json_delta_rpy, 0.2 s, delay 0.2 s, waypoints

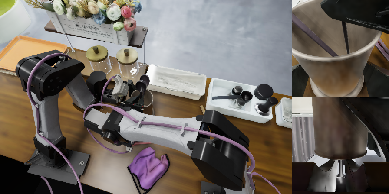R 240 58 141, 82 -12 -57, 13 99 -2, 11. L 253 59 52, 0 -100 -6, -100 0 -1, 84. Camera -74 -32 694, 51 11 -85, 22 -98 0

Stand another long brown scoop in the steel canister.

{"right": {"position": {"x": -0.1, "y": -0.3, "z": 0.0}, "rotation": {"roll": 0.0, "pitch": 0.0, "yaw": 0.1}, "grip": 0.34}, "left": {"position": {"x": -1.0, "y": -0.2, "z": -2.0}, "rotation": {"roll": 0.5, "pitch": 1.6, "yaw": 0.1}, "grip": 0.76}}
